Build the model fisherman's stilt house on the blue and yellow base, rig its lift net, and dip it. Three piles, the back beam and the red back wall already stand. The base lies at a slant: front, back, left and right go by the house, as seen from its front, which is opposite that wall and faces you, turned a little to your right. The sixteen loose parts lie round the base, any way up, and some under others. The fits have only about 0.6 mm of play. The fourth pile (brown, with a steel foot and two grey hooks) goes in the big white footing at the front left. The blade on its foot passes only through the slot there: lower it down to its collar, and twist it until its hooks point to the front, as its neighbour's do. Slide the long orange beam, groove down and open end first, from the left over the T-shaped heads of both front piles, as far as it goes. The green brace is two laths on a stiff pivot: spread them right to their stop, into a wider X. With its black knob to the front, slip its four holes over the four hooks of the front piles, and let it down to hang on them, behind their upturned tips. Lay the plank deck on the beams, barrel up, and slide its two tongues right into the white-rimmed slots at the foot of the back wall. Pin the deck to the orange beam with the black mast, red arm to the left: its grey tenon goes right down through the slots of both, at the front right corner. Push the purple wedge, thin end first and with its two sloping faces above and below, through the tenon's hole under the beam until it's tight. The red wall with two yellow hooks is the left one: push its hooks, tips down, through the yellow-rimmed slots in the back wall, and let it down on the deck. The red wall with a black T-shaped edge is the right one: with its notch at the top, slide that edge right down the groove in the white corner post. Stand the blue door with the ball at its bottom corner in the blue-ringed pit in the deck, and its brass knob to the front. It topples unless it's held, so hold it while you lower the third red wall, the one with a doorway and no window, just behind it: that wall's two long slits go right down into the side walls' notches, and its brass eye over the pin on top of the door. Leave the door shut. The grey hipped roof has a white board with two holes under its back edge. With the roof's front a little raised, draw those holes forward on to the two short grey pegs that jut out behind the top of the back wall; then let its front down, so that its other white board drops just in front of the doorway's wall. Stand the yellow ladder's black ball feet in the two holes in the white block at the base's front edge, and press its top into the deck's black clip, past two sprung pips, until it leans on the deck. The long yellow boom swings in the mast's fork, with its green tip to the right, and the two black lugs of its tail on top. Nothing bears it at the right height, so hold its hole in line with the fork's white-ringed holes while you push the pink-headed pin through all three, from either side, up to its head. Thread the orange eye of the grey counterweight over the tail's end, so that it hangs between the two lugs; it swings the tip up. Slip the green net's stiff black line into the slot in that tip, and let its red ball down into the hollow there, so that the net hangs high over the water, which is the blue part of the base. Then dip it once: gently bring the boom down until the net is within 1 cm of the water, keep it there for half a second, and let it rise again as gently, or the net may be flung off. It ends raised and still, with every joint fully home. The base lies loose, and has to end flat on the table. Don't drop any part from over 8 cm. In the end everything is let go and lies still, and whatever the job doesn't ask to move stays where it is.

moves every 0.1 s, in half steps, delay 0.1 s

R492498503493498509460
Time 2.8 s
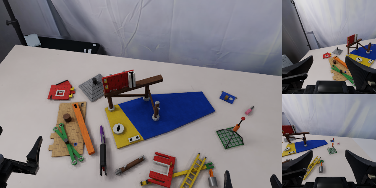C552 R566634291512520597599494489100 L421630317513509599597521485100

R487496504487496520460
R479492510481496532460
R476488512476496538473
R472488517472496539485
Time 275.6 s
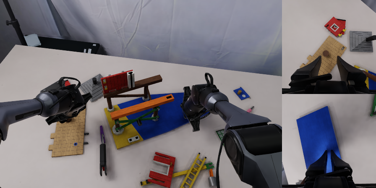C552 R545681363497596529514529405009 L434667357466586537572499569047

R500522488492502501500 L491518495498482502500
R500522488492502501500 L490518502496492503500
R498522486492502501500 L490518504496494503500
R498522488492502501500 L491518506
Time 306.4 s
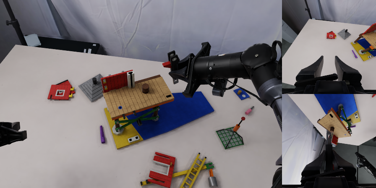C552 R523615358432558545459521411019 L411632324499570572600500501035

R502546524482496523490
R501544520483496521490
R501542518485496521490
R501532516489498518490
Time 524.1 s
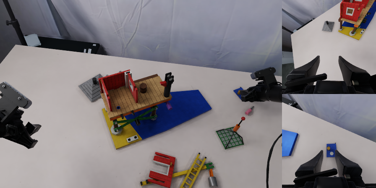C552 R606673386475572565593500536035 L424631327511581558580527447058

L468504501510458472500
L469504499512458474500
L471504499512460476500
L480502501511470480500
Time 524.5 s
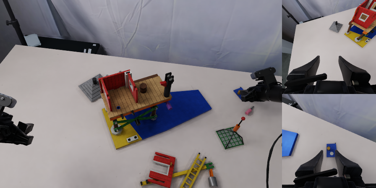C552 R606673386475572565593500536035 L417632326506577564594516471058

L484502501509474482500
L486502502510478484500
L486502500510476484500
L488502502510480484500
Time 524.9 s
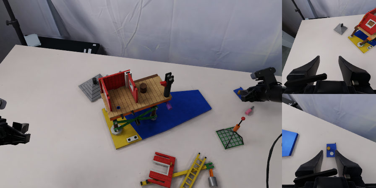C552 R606673386475572565593500536035 L414632325503574567598510485058

L488500502510480484500
L488500502510478484500
L490500502508482488500
L494500503507488491500
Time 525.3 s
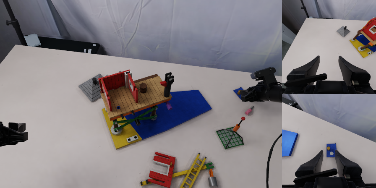C552 R606673386475572565593500536035 L412633324500572569600503496058

L497500505505494495500
L499500506506496497500
L499498506
L501498506
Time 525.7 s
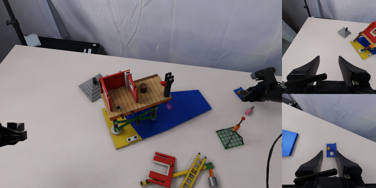C552 R606673386475572565593500536035 L411633324499572570600501500058

L501498504
hold
hold
hold
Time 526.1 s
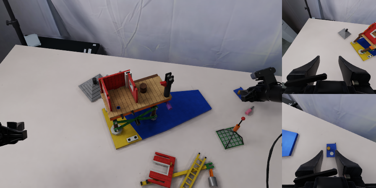C552 R606673386475572565593500536035 L411633324499570571600500501058

hold
R495510509
R492520515500498498500
R494516513
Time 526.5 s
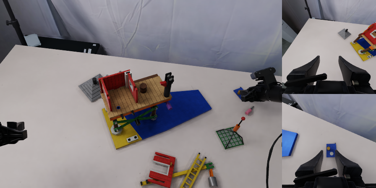C552 R606673387475572565593500536035 L411633324499570571600500501058

R492518515502498498500
R495516517
R495514519
R496508515
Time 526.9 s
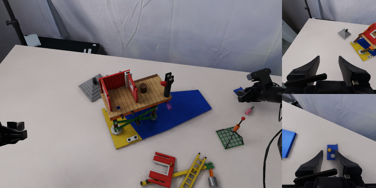C552 R605677388474572564593500538035 L411633324499570571600500501058

R498506514
R500508514
R500510514
R498512514
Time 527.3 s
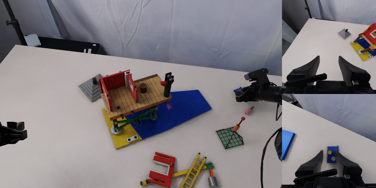C552 R604678390474572564592499539035 L411633324499570571600500501058

R500510514
R502504510
R503500506
R505500503
